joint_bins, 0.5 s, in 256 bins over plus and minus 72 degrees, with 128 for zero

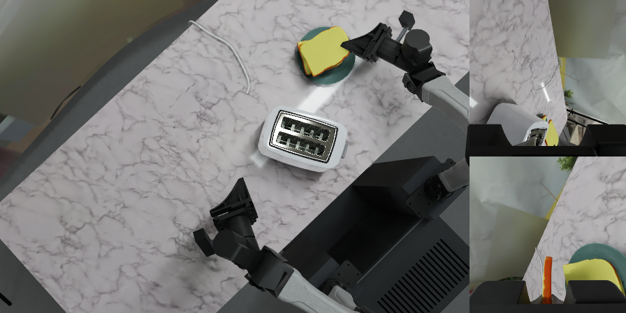R joints -20 105 59 24 -27 60, 496 -285 137, 94 15 -32, -24 -38 -89, 9. L joints 12 88 84 -36 29 -69, 418 194 273, 76 -33 -56, 52 -21 83, 32. Camera 433 193 1320, 5 -3 -100, -70 -72 -1

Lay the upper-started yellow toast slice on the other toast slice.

127 137 123 142 131 137 0 128 128 128 128 128 128 111
